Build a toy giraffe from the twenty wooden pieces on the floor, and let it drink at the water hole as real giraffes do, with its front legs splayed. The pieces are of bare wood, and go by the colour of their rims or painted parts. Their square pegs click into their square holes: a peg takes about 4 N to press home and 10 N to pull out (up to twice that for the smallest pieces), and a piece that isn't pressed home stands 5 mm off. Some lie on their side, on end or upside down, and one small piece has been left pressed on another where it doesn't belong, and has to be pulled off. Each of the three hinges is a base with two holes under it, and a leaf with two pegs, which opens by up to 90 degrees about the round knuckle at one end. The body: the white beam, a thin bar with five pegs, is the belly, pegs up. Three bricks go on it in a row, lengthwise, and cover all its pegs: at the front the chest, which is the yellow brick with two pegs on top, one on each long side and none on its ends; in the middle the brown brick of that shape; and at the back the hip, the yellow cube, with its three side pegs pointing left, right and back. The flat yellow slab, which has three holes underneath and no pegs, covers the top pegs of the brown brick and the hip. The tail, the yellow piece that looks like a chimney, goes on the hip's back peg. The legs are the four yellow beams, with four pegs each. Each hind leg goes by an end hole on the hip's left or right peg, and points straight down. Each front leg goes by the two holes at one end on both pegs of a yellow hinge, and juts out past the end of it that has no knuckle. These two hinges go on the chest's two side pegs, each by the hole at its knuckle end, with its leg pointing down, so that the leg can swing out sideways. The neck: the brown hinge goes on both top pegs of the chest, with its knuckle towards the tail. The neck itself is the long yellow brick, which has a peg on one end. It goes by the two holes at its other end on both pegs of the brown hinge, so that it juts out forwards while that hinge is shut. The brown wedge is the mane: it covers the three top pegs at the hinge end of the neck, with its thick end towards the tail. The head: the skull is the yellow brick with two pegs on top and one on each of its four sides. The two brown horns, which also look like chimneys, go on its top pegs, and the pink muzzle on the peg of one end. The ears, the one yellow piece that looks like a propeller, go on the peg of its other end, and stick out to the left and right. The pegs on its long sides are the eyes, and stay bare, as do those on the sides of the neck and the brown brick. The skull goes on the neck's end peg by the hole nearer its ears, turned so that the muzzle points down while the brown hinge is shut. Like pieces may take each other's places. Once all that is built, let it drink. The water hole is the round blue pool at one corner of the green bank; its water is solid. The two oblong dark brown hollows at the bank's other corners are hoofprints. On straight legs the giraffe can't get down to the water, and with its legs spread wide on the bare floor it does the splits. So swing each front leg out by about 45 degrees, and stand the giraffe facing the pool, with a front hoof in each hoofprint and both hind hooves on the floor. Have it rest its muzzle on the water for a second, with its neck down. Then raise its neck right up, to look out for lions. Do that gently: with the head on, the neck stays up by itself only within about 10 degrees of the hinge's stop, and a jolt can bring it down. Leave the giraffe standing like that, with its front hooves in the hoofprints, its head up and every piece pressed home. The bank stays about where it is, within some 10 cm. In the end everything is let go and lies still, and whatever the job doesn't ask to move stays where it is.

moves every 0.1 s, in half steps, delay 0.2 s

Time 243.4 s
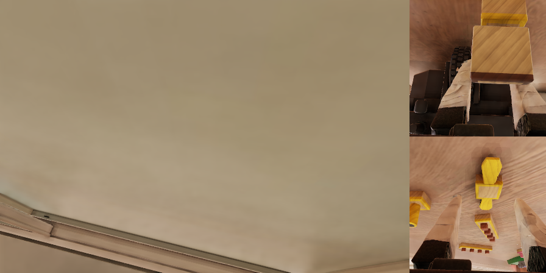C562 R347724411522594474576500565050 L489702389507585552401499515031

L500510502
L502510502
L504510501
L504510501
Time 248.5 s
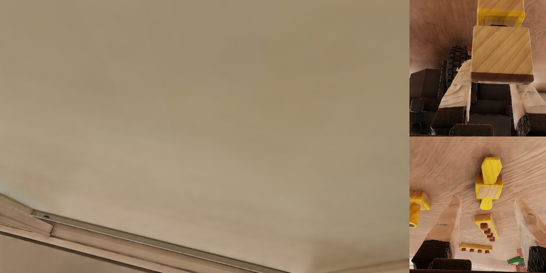C562 R347724411522594474576500565050 L488702389506585552401499513031

L500506500
L500508500
L502508502
L504512501
L504516501
L504514501
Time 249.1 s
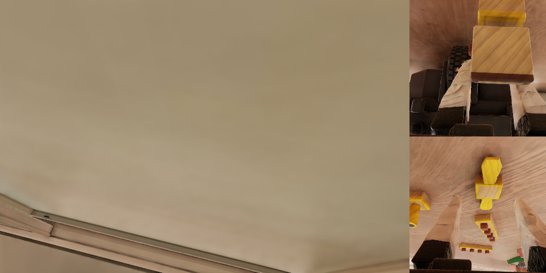C562 R347724411522594474576500565050 L488703389507585552401499514031

L504514501
L504514501
L504514501
L504514501
L504514501
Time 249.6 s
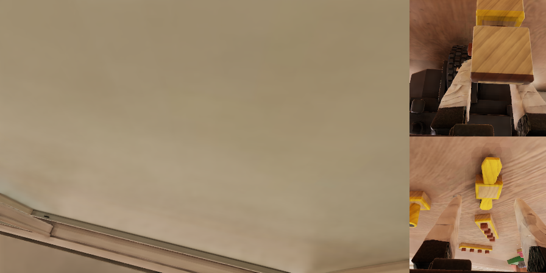C562 R347724411522594474576500565050 L488703390506585552401499514031

L504514501
L504514501
L504514501
L504514501
L504514501
L504514501
L504514501
L504500499
L502486500500496498490
L500480500
L500480498
L497486496
L500492498
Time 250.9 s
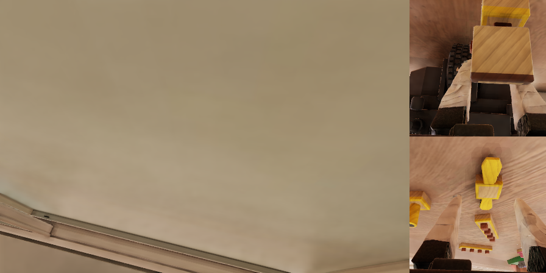C562 R347724411522594474576500565050 L488701390507585552401500513031

hold
hold
hold
hold
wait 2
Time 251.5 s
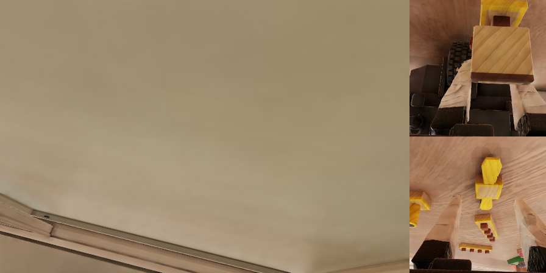C562 R347724411522594474576500565050 L488700389507585552401500513031

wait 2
L504504497498504500490
L507506495498506502490
L507508495500506502490
L506510499
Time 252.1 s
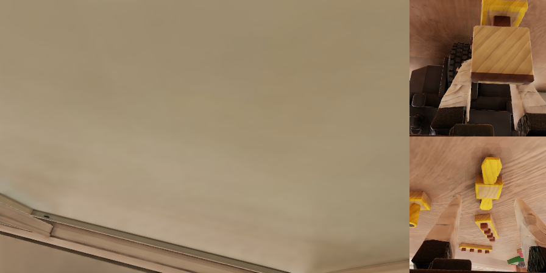C562 R347724411522594474576500565050 L489700389507585551401500514031

L502512502
L500510502
L500508502
L500506502
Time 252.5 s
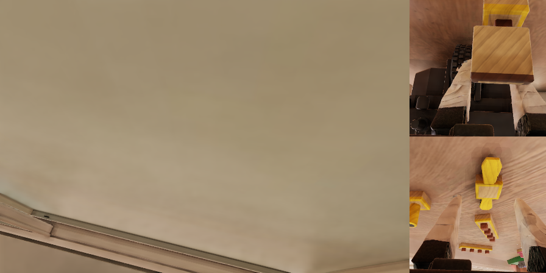C562 R347724411522594474576500565050 L489701389507586551401499516031

L500506502
L500504500
L500504500
hold
hold
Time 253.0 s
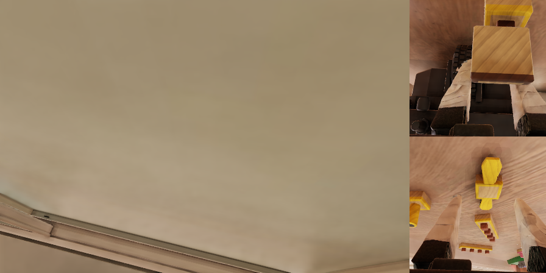C562 R347724411522594474576500565050 L490701389508586551401499516031

hold
L498498498
L495494497
L496496499
L500500500
L502502500
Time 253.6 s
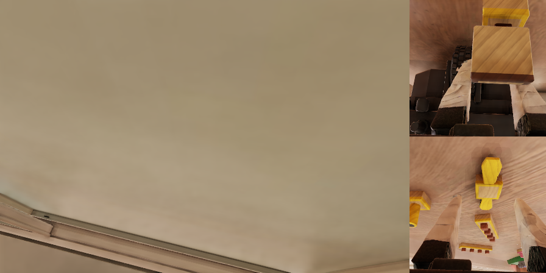C562 R347724411522594474576500565050 L489702389507586551401499516031

L502502502
L500502502
L500502502
hold
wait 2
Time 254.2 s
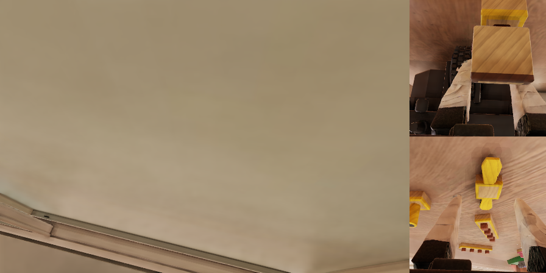C562 R347724411522594474576500565050 L489702389507586551401499516031

hold
L502502500
hold
L502504500
hold
L500504502
L500504502
L500506500
L500506500
L500508500
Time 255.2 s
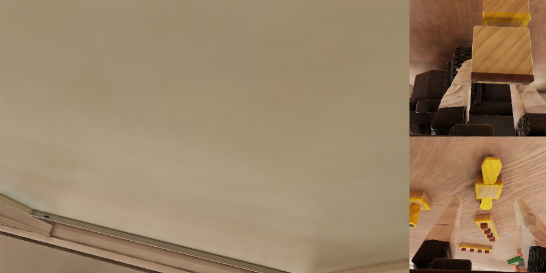C562 R347724411522594474576500565050 L489703389508585551401499516031

L500512500
L502512500
L502512500
L504512499
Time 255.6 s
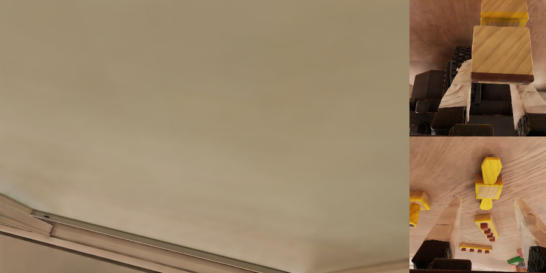C562 R347724411522594474576500565050 L489703389507585552401498517031

L504512499
L504512499
L504512499
L504512499
L504512499
L504512499
L504512499
L504512499
L504512499
L504512499
L502496500
L502482498
L500478498
L500476498
L498480498
L500488498
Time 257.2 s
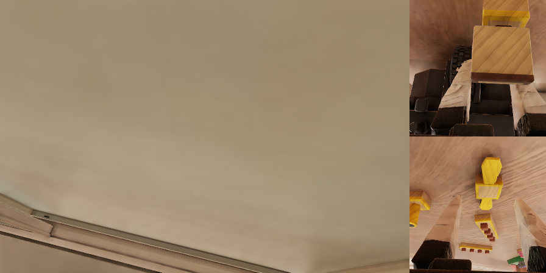C562 R347724411522594474576500565050 L489702389508585552401499515031

L502494498
L502494500
L502494498
L500494498
L500494498
L500496500
